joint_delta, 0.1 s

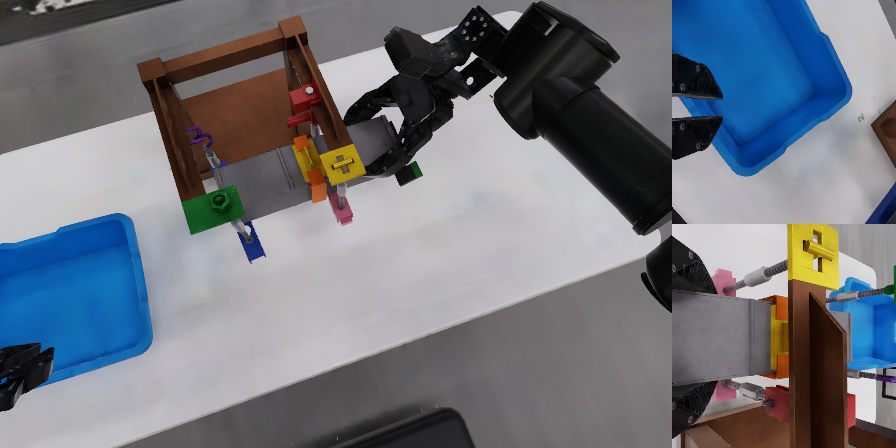R joints -54 -28 48 -50 -8 0 77, 556 -126 169, -3 72 -69, 100 3 0, 72. L joints -50 89 -68 -115 72 41 -8, 406 370 167, 38 -26 -89, -57 -83 0, 15. Camera 227 17 817, 33 -11 -94, -32 -95 0

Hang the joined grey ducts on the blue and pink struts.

R504505504481502518491458 L500500500500500500500501
